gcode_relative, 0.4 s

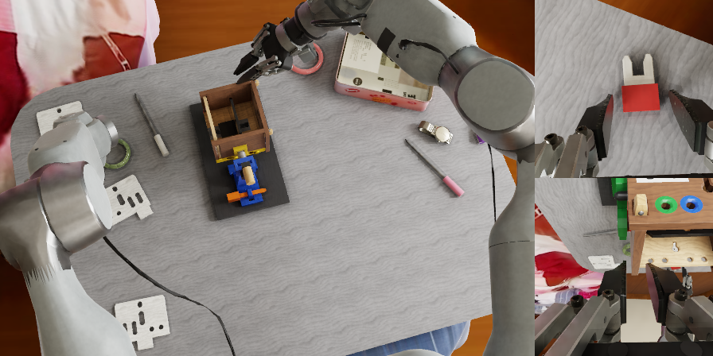R 662 -34 207, -1 72 -70, -100 0 1, 19. L 495 380 43, -21 39 -89, 88 47 0, 46. Camera 106 63 1254, 31 -9 -95, -26 -97 0

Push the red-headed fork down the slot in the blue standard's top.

T1 G91 G1 X0.0 Y0.0 Z0.0 A0.0 B0.0 C0.0 S19.2
T2 G91 G1 X-0.2 Y0.2 Z-0.1 A0.2 B0.4 C0.0 S0.0
